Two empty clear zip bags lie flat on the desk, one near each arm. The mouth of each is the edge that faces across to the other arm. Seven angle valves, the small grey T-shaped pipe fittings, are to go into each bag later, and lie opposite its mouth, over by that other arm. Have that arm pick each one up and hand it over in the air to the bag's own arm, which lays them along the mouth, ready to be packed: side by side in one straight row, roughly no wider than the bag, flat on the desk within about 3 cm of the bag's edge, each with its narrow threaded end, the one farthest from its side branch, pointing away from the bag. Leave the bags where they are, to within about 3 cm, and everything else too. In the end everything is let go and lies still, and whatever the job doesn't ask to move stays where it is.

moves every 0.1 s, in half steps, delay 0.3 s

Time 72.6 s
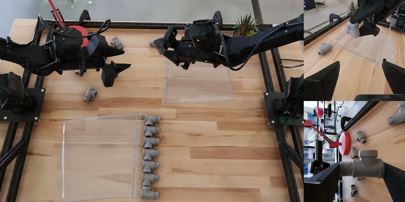C567 R507657367422544544548588496053 L481654355588536531538488408059

R501552544493498410490 L444568498474466561500
R497556542492496427490 L454570500481472549500
R498552525495498456490 L474558500491484527500
R499538513497500481490 L487542501496492509500
R496518505 L496522500
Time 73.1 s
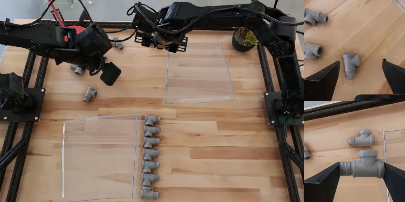C567 R507669379488588547598518491053 L466667355539586533571495430059

R497506501 L500508500
hold
hold
hold
hold
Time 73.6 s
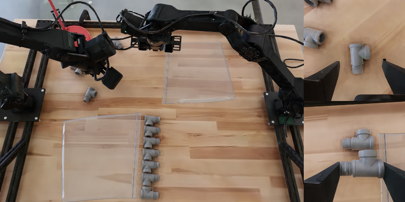C567 R506677383505590544600498492053 L462676355526591532576501435059

R499506502
R499512502503500499490
R500526500
R499536502504502500490
R500536500 L506510502500498500500
R500526500 L509522504500496500500
R498516499 L513536510500492500500
R500512500 L513548514500492500500
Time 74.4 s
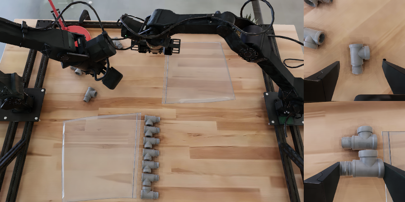C567 R506682383505589546600498492053 L462676355526591532576501435059

R500508500500500500514 L510540513
R500504500498500499510 L505526509
R503488499500500500509 L500512504499498502460
R502478496 L499504502499498502460
R506456487500496504500 L500502500500500500460
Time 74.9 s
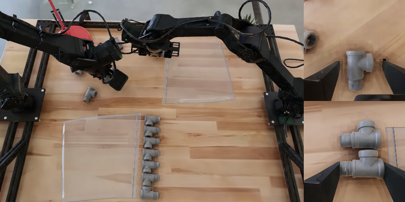C567 R506685383505589546600499491058 L465684358525591533580500439059

R508436482502494510500 L500502500500500500466
R510436472506486522500 L501480498500500500466
R509446469507480534500 L503458499500500500466
R506458470510476542500 L520430500496486479490
R506462470512476542500 L532412501494470458490
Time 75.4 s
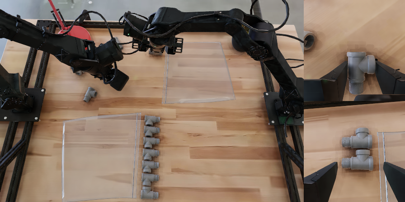C567 R507675381499588547600504494062 L465685358524591533580501440035

R508466471514474543500 L539418500484454436490
R507468468514474543500 L539434500476448424490
R507470468518472545506 L538448499466448418490
R507470468520472544506 L538452499459452417490
R508470466523472543506 L539454500453458417490
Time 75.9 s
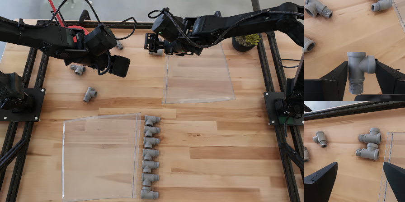C567 R509665374463578551593535513062 L470670358540585536587478456035

R508470466523470543500 L541456500449464415490
R509472463525470543500 L542460498444474417490
R508470460525470543500 L542460498442480418490
R510470456526472542500 L547460496440490422490
R510468452525472539500 L550462495439496424490
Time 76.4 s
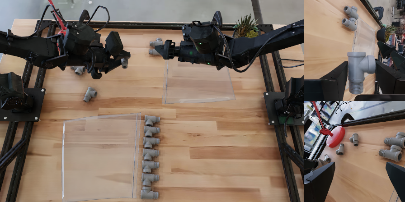C567 R511657366426547548567562542069 L480659358576554536554417510035

R506470450521476531500 L555464498446504438490
R500472450518478525500 L558464497455510448490
R491482466510486513500 L550476500474508469490
R486492481504492506500 L538486499487506486490
R490496493 L519496497
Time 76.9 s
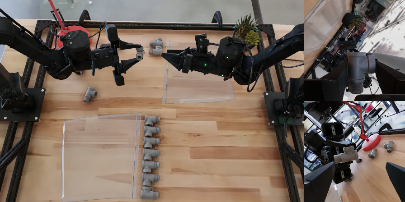C567 R513649355406508533529568567069 L493651357595512529492419558035

R496500498 L507498499
hold
hold
hold
R486498503
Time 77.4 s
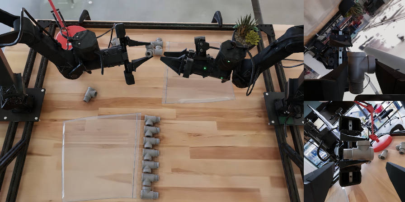C567 R511647351404500527520566572069 L501648357597502524484429569035

R472496510502500501500
R455496513
R446496514502498501500
R456496512
R473500508
R489502504500500500460
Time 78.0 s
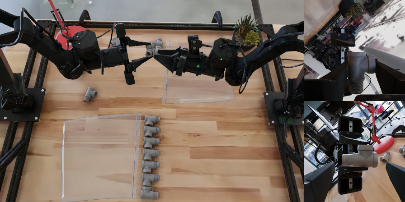C567 R504646353404500527520566572069 L501648357597502524484429569035

R496500500502500501460
R498500499500500500460
R498500499500500500460
R500500500500500500460 L500500500500500500525
R500500500500500500460 L500500500500500500525
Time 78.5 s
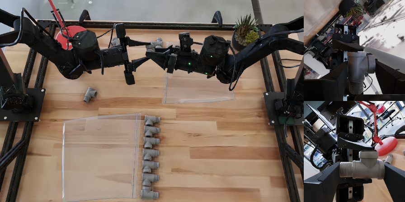C567 R499646354403499526519566573053 L501649357597502524484429568035

R514502497 L481504494500500500522
R529504497 L459506489500500500505
R538524514491510485490 L429516478508500521500
R539540532481518472490 L410524470519500541500
R525544539471524457490 L411532468530506563500
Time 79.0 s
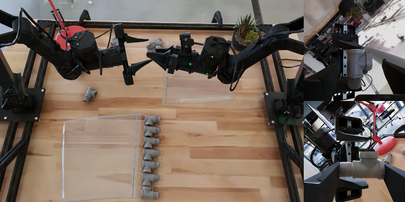C567 R501646354403500526520566573053 L499649356597502524484429568059

R509542539465528450490 L420530472536512574500
R501532533465530446490 L429530474537520581500
R500534530465530444490 L433528473536528583500
R498530525467532445490 L436528477534536584500
R500532526470532444490 L437532475529542584500
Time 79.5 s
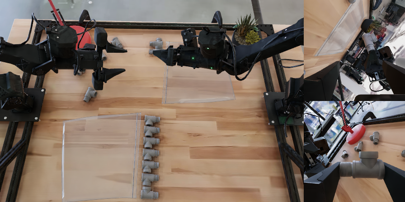C567 R507655361415536539553567553053 L478654350589540522525418551059

R500534524474532443490 L435536474522550581500
R499534523476532444490 L435538474518554580500
R499538523481532444490 L433540473511558575500
R499540523482532445490 L430546470506562572500
R500544520486526451490 L432556475501552559500
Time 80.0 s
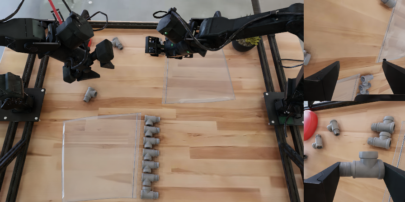C567 R506662367452577542587544521053 L464658344553584513582446516059

R499546517491520461490 L440562477497542547500
R500540511494510478490 L464554487496522524500
R498530506498504490490 L483542495498510510500
R497514503 L494522498
R499504502 L496508498
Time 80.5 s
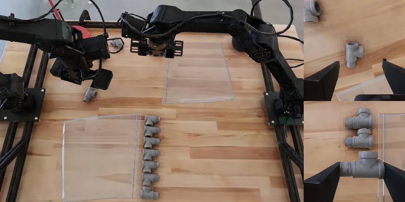C567 R506673372500593537600502494053 L449670338504600502595497470059

hold
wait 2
R500506500 L502514501
R499514502503500499490 L504526502
R499528502505502498490 L502544501
R499534502507502499490 L502554501
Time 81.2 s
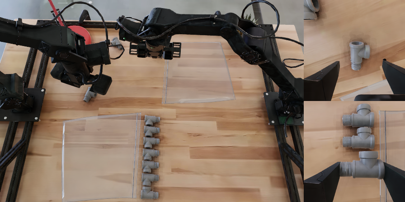C567 R506677373505593536600498493053 L447675337499600501594501466059

R500534500 L502544501
R500528500 L500528500
R500516500 L501512498500502500460
R500512500 L498506499499502502460
R500506500500500500514 L500500500500500500460
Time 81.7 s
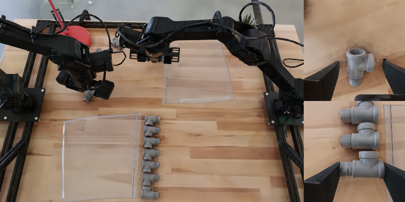C567 R505684373505592539600497492053 L447685337500600501594501466059

R500502500500500500510 L500500500500500500466
R502486501500500500509 L502482501500498500466
R503472499 L506462502500500500466
R505444493502496512500 L528428512502488486490
R509426484501492522500 L548408521501474472490
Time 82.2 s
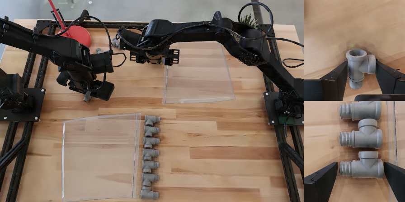C567 R505686373505592539600497492062 L447686337500600501594501465035

R509430480503484538500 L561412526498458454490
R509442480505478550500 L561426526495452441490
R508454482509472556500 L561440526490450432490
R507454483511472559500 L560444523485450428490
R509458480516470559505 L555450524477454427490
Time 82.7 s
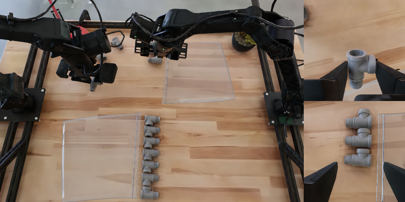C567 R507671371485590540599517499062 L456668341521598504597479485035

R508460477518468560505 L555452524473460425490
R509458480520468559505 L556456522469466426490
R509460478523466558500 L557456520467472425490
R511460474526466557500 L558456523464480426490
R512458472529466558500 L558456523464486426490
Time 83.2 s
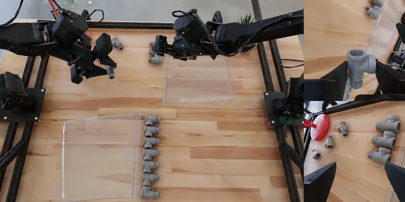C567 R509660366433564539574561527067 L470657347573568510564428529035

R513456469530468556506 L561454524465494430490
R515456465534468554506 L566454524464500432490
R510454461529472545500 L570456524472504444490
R507454459524476536500 L573460523480506456490
R495468472513484521500 L558474516491504476490
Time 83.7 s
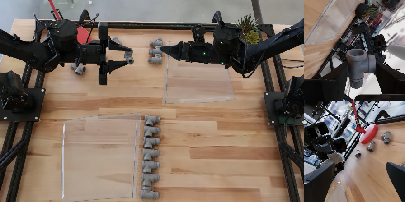C567 R512651360405519525530577556070 L484649352597521511511419558035

R487484486505492509500 L540484508496502489490
R489492495 L519496506
R496500498 L506498502
hold
hold
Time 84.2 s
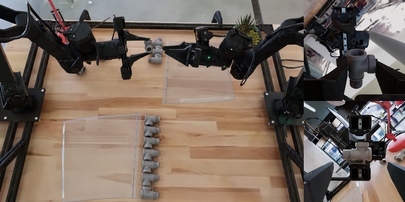C567 R511641353401489508498571570073 L501642356599491507488429570035

hold
R485498500
R469494502
R453490504502502501500
R444488504
R455490503
R472496503
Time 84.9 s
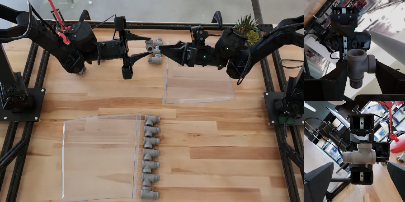C567 R507641353401489508498571570073 L501642357599491507488429570035

R488500502500498500460
R496500500500498500460
R499500502501500498460
R498500499500500500460
R500498500500500500460 L500500500500500500525
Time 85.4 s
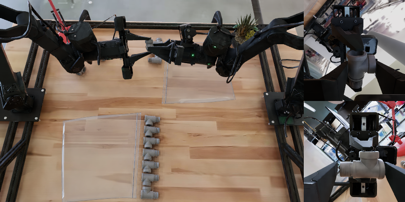C567 R499639353401489509498571571057 L501642357599491507488429570035

R500500500500500500460 L500502500499500502525
R515506500 L480504500500500500522
R532510501500502500490 L461510500500498500505
R537534509490510483490 L424524504496490515500
R535554519478516465490 L397534506493484532500
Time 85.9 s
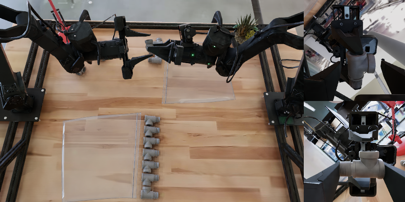C567 R500640353401490508499571571053 L501642357599491508488429570056

R521558522468524447490 L393540511490480554500
R507554520461526440490 L401540512487480566500
R497544516462530436490 L409542509485480576500
R497542516465530435490 L412540508483480580500
R496538514469532435490 L414538509480482583500
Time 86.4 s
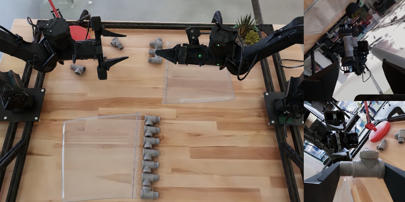C567 R507649356402513518521577561053 L482646358598509517494430572059

R498538514472534434490 L414540509478484582500
R498540510475532432490 L414544509476484581500
R499538513479532432490 L414546507474484580500
R499542513483532434490 L412552508472484575500
R500544511487530434490 L408556506470484570500
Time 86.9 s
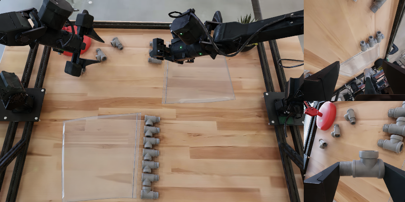C567 R506660360439573530579556523053 L457656360559578522528455585059

R499548508491524444490 L414564507473482554500
R496548509494520454490 L425568507477482538500
R498542506497510472490 L454556506487488520500
R499530502498504488490 L478540501494494508500
R497514501 L494522499
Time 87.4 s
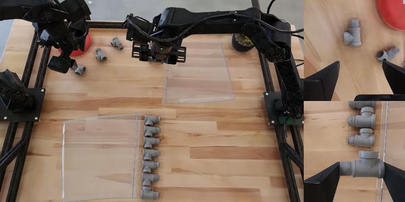C567 R505670363490595529599511497053 L437666361507600506532492595059

R497504501 L498508499
hold
hold
hold
hold
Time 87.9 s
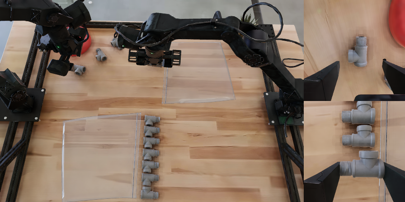C567 R505677363504596527600498493053 L431675361499600500526500596059

R501506503503500499490 L499516497
R501514503 L497528497
R499526502504502500490 L497544497
R497534501 L498554499500502500500
R498534499 L500544500
R500528500 L502528501
R498516499 L502512501500500500460
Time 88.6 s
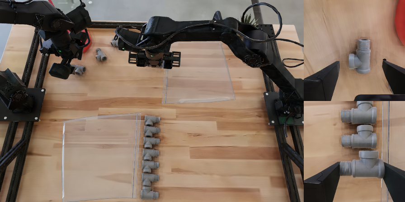C567 R505680364504596529600498492053 L431680361498600500526501596059

R498510499 L500504500500500500460
R500506500502500501514 L500500500500500500460
R500502500502500501510 L500500500500500500466
R503486499500500500509 L504480500500502500466
R503470499 L509462499500504500466
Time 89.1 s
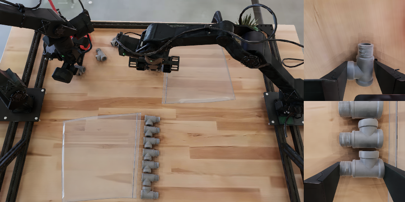C567 R505686364504595530600498492053 L431686361498600500527501596035

R505446493501506513500 L539432495508522491490
R508432491501514529500 L564414493514540482490
R508436491498522551500 L582420492525560467490
R508448491495528563500 L584434492531570459490
R508460492492530570500 L582450492541574455490
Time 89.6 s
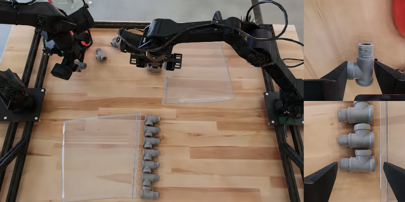C567 R506680363503595530600500491062 L433679361500600501532499595035

R504462491488528573500 L579454493547574453490
R507464490484524574505 L576460491551570452490
R508464491482520573505 L576460491555568452490
R509464489480516572505 L576464491562562453490
R512464488478512571500 L576464491564558451490
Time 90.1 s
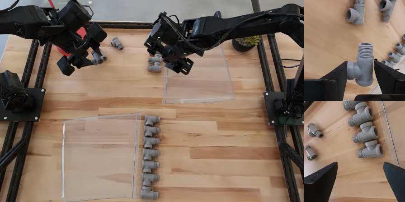C567 R508666361455584531577554465063 L456664360544588520573452549035

R511462485477506569500 L576466489569552451490
R513464484475502568500 L576466489571548452490
R514462482474496565506 L582466487571538452490
R517460481472492564506 L587464490568532453490
R512456477477488553500 L589470486553526462490
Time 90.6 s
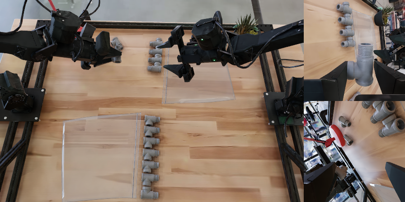C567 R510657358416549526529578445068 L475656359585548522552418477035

R510456476482486542500 L587472490541518470490
R496470483490490524500 L565482491522512483490
R487482490495494511500 L544490495509506493490
R487494494 L520496500
R496498498 L507498499
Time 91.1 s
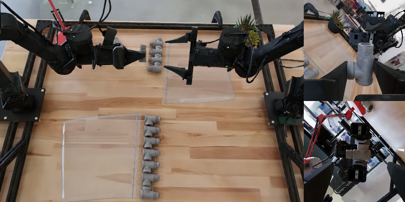C567 R513647354401510513498572430073 L497649356599509512515429432035

hold
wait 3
R484500502499500502500
R470502504498502504500
R454502506
R445502507499504502500
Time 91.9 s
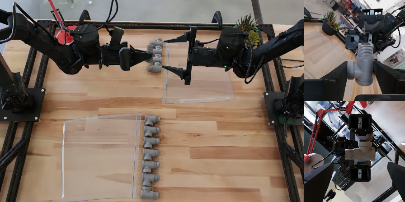C567 R511646353401507511497571429073 L501649356599507511513430429035

R456502505
R472500503
R488500502500500500460
R496500500499500502460
R500500500500500500460
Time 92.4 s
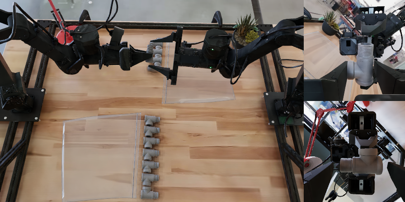C567 R500647354401505513494570429073 L501649356599507511513430429035

R498500499500500500460
R500498500500500500460 L500500500501500498525
R500500500500500500460 L500498500501500498525
R517502496 L479502504500498500522
R537504496 L460504507499496502505
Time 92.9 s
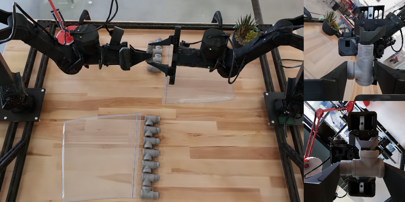C567 R499647354401505513494570429053 L501649356599507511513430430035

R538528497511506474490 L436516533485480520500
R531548498519510450490 L422524556470468535500
R513556499529508428490 L428534567454454552500
R501550503531504418490 L440534563446450560500
R492534503534496417490 L450530561445444563500
